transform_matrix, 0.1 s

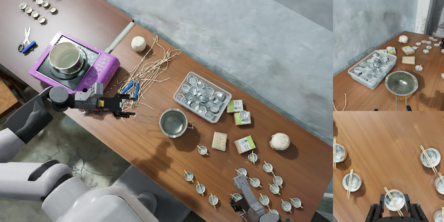R 332 -253 42, 9 23 -97, 91 -42 -1, 37. L 298 309 177, 64 -63 -44, -71 -71 -1, 55. Camera 202 28 1034, 20 19 -96, 68 -73 0
right matrix: 0.409 0.908 0.092 0.332 0.878 -0.419 0.230 -0.253 0.248 -0.014 -0.969 0.042; gripper: 0.037
left matrix: 0.309 -0.707 0.636 0.298 -0.316 -0.707 -0.632 0.309 0.897 -0.006 -0.442 0.177; gripper: 0.055

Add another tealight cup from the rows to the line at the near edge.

right matrix: 0.407 0.908 0.102 0.336 0.878 -0.420 0.230 -0.253 0.252 -0.004 -0.968 0.058; gripper: 0.030
left matrix: 0.307 -0.707 0.636 0.298 -0.317 -0.707 -0.633 0.310 0.897 -0.007 -0.441 0.176; gripper: 0.056
